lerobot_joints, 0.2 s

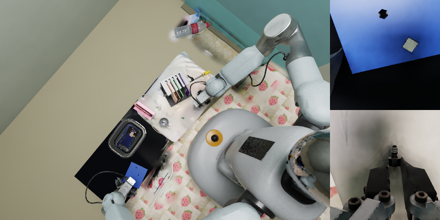R joints 7 46 -89 104 54 -42 -1, 301 -126 19, 3 17 -98, 97 -23 -1, 10. L joints -23 -26 117 -69 -24 -11 29, 323 535 3, 0 -8 -100, -100 2 0, 87. Camera 347 147 1286, 7 -8 -99, -78 -63 0
{"right_j1.pos": 7.0, "right_j2.pos": 45.6, "right_j3.pos": -89.0, "right_j4.pos": 103.5, "right_j5.pos": 53.7, "right_j6.pos": -42.5, "right_j7.pos": -0.6, "right_grip.pos": 11, "left_j1.pos": -23.4, "left_j2.pos": -26.3, "left_j3.pos": 117.3, "left_j4.pos": -68.8, "left_j5.pos": -24.2, "left_j6.pos": -10.8, "left_j7.pos": 29.2, "left_grip.pos": 94}

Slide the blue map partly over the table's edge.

{"right_j1.pos": 7.4, "right_j2.pos": 46.2, "right_j3.pos": -91.0, "right_j4.pos": 103.6, "right_j5.pos": 58.8, "right_j6.pos": -41.2, "right_j7.pos": 4.1, "right_grip.pos": 25, "left_j1.pos": -23.0, "left_j2.pos": -22.9, "left_j3.pos": 115.4, "left_j4.pos": -74.1, "left_j5.pos": -27.5, "left_j6.pos": -3.7, "left_j7.pos": 28.3, "left_grip.pos": 96}
